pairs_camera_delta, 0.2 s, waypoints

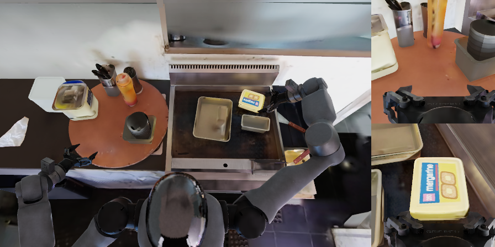R 415 -109 1199, -54 15 83, 36 -85 39, 96. L -473 118 1047, 32 -43 84, 92 35 -17, 102. Camera 1182, -2 -43 -90

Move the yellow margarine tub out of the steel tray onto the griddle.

R: position x=+0 y=+2 z=+2 rotation rx=-0.1 ry=-0.1 rz=+0.0 grip=+5
